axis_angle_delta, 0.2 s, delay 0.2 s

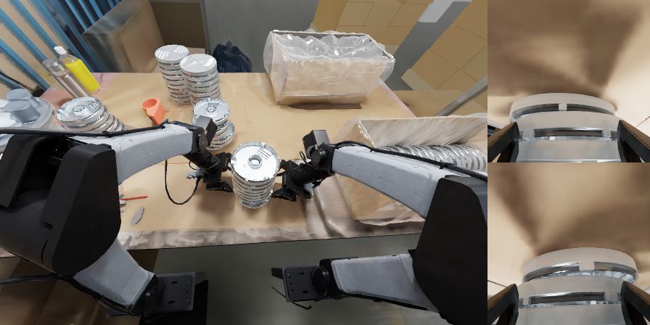R 277 -136 45, 12 55 -83, -97 23 1, 79. L 303 21 48, -11 -54 -84, 98 -18 -2, 79. Camera 52 2 548, 54 -5 -84, -6 -100 3

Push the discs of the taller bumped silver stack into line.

right position: 0.0 3.0 1.6; rotation: 0.82 -0.18 0.54 7.8; gripper: 8.0
left position: -1.2 -2.8 1.5; rotation: -0.86 0.14 -0.49 6.4; gripper: 8.0
